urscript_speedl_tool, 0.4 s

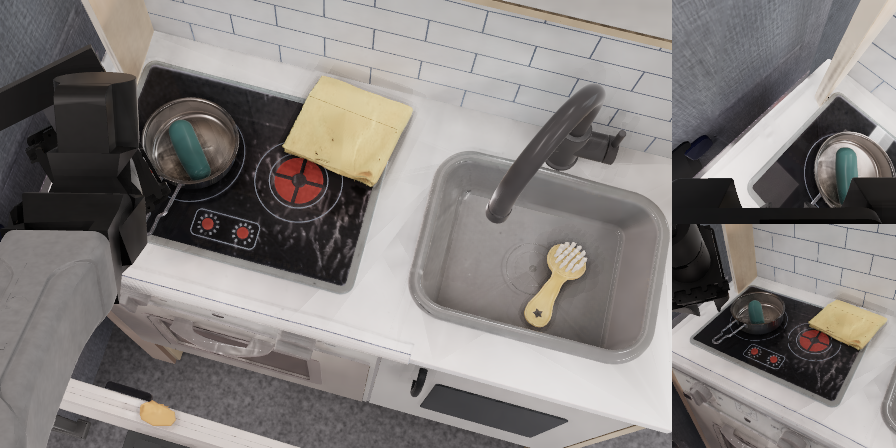R -202 766 294, -28 76 59, 88 -5 48, 29. Camera 841, 0 95 32, 100 0 0

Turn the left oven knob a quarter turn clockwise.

speedl(in_tool([-0.089, -0.081, -0.068, -0.66, -0.02, 0.43]), a=5)
rq_move(109)
